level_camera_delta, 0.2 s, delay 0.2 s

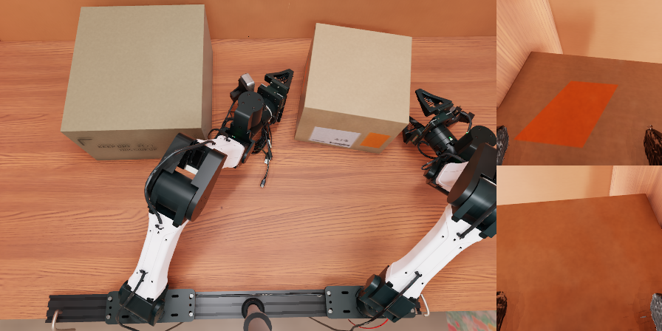R 423 819 450, -45 9 89, -2 99 -11, 92. L 102 821 509, 59 17 79, 7 -98 16, 92. Camera 919, 0 94 33, 100 -1 0

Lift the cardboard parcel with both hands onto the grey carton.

R500497507502499502500 L507493505501504495500
